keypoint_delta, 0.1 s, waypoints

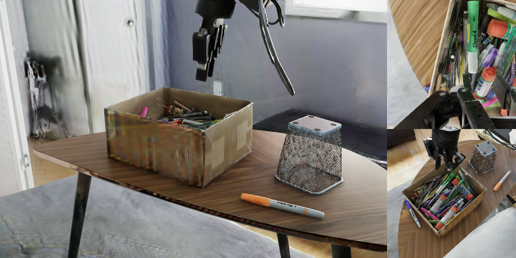R 23 212 899, -13 99 8, -34 3 -94, 33. Camera 381, 0 35 94, 100 0 0

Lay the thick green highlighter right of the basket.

R489505508500502497499499487
